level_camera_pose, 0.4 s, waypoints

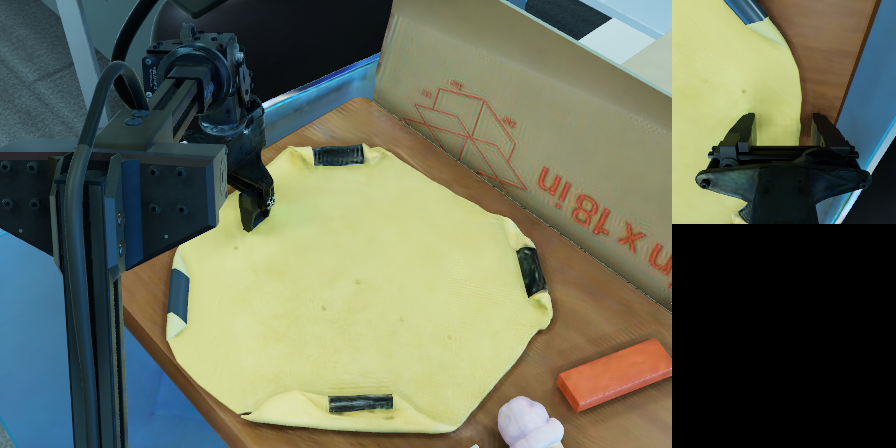R -93 555 517, 0 100 1, -77 -1 63, 51. Camera 570, 0 75 66, 100 0 0
R477639379500600501423499563051

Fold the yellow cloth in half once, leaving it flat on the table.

R476640379500600500422500563011
